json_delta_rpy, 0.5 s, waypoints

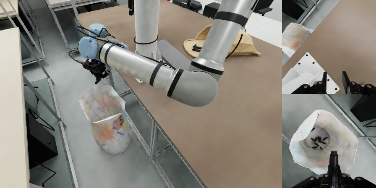R -367 0 49, -19 15 -97, -63 74 24, 12. L 20 257 266, -28 -6 -96, 70 67 -25, 33. Camera -474 -682 634, 34 57 -75, 85 -52 -2

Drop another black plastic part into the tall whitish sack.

{"right": {"position": {"x": -26.5, "y": 13.5, "z": 0.5}, "rotation": {"roll": 0.4, "pitch": 0.9, "yaw": -1.9}, "grip": 0.00}, "left": {"position": {"x": -0.1, "y": 0.1, "z": 0.0}, "rotation": {"roll": 0.0, "pitch": 0.1, "yaw": 0.0}}}
